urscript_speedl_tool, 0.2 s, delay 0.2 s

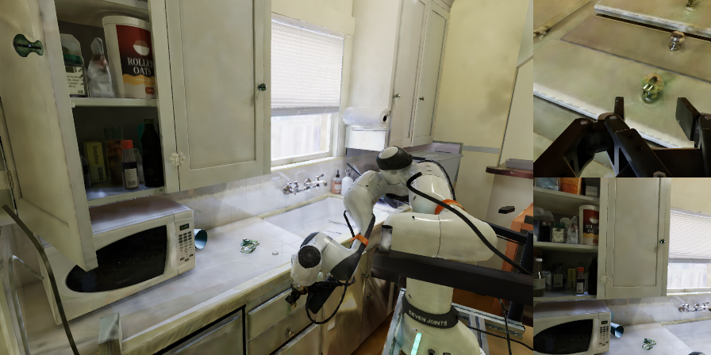R 120 711 950, -2 82 57, -68 40 -61, 52. Camera 632, 0 24 97, 100 0 0

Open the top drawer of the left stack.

speedl(in_tool([0.004, 0.005, 0.091, -0.01, 0.02, 0.02]), a=5)
rq_move(104)
